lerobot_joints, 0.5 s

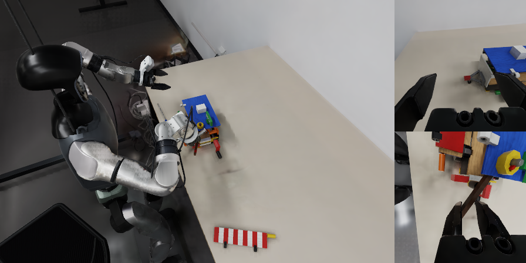R joints -63 -43 56 -22 -12 66 69, 324 -71 109, 38 21 -90, 91 6 40, 17. L joints -7 107 -39 -27 -93 -19 9, 323 233 167, 93 -19 -32, -20 -98 -1, 82. Camera 117 -545 792, 26 58 -77, 92 -40 0
{"right_j1.pos": -62.9, "right_j2.pos": -43.5, "right_j3.pos": 55.6, "right_j4.pos": -21.6, "right_j5.pos": -11.8, "right_j6.pos": 66.0, "right_j7.pos": 69.1, "right_grip.pos": 21, "left_j1.pos": -6.6, "left_j2.pos": 107.3, "left_j3.pos": -39.5, "left_j4.pos": -26.7, "left_j5.pos": -93.1, "left_j6.pos": -19.4, "left_j7.pos": 9.0, "left_grip.pos": 100}

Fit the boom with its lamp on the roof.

{"right_j1.pos": -62.0, "right_j2.pos": -43.5, "right_j3.pos": 55.3, "right_j4.pos": -22.0, "right_j5.pos": -12.0, "right_j6.pos": 65.7, "right_j7.pos": 69.8, "right_grip.pos": 41, "left_j1.pos": -6.6, "left_j2.pos": 107.3, "left_j3.pos": -39.5, "left_j4.pos": -26.7, "left_j5.pos": -93.1, "left_j6.pos": -19.4, "left_j7.pos": 9.0, "left_grip.pos": 100}
